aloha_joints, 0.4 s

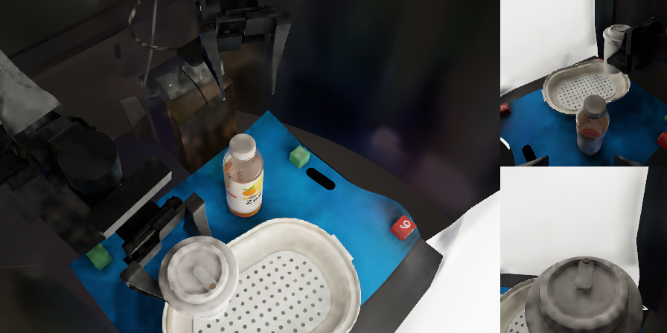R joints 8 97 59 23 0 0, 501 -182 162, 96 14 -25, 14 -99 0, 68. L joints -28 71 57 -14 5 2, 329 60 212, 74 -50 -45, -55 -83 0, 74. Camera 653 -232 670, -40 36 -84, 68 74 0
[-0.486, 1.231, 1.003, -0.245, 0.087, 0.041, 1.00, 0.132, 1.690, 1.027, 0.405, -0.008, 0.000, 0.92]

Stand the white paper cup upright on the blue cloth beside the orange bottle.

[-0.486, 1.231, 1.003, -0.245, 0.087, 0.041, 1.00, 0.202, 1.475, 0.829, 0.365, 0.005, 0.010, 0.90]
